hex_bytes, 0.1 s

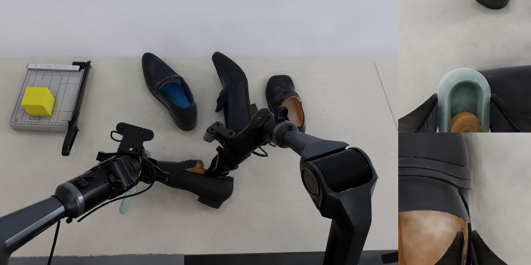R 58 810 301, -60 74 -30, 42 62 67, 5. L -118 729 302, 7 86 50, 96 8 -28, 42. Camera 859, 3 88 47, 100 -4 0

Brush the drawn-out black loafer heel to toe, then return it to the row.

800800800800800800FFF7FF8907D87F683A850FFB
